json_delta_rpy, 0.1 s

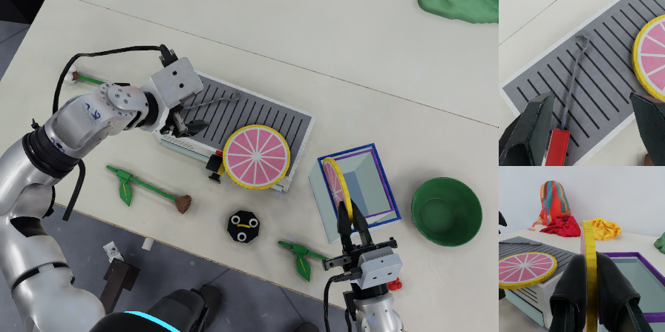R 306 -99 164, 75 65 16, 66 -75 -1, 6. L 351 171 143, 54 -36 -76, -58 -81 -3, 58. Camera 135 -28 827, 24 11 -96, 44 -90 0

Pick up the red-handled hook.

{"right": {"grip": 0.01}, "left": {"position": {"x": -3.4, "y": 9.9, "z": 0.7}, "rotation": {"roll": 1.0, "pitch": 1.2, "yaw": -1.2}, "grip": 0.51}}
